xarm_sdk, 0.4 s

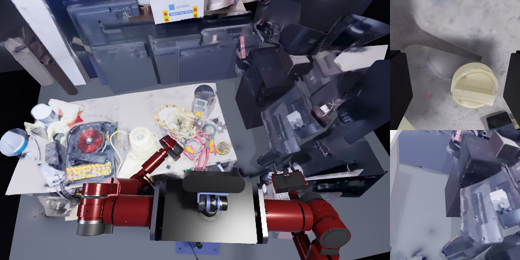R 286 -433 261, 93 2 -36, 13 -95 29, 78. L 418 206 53, 8 -2 -100, -73 -69 -5, 52. Camera -85 47 1392, 46 1 -89, 3 -100 1
right.set_servo_cartesian([286.5, -432.7, 260.6, 141.4, -62.4, 43.0])
right.set_gripper_position(847)
left.set_servo_cartesian([417.7, 206.2, 53.3, -177.3, -3.9, -46.8])
left.set_gripper_position(561)

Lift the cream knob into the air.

right.set_gripper_position(840)
left.set_servo_cartesian([392.7, 216.0, 49.4, -179.8, 0.2, -45.1])
left.set_gripper_position(562)
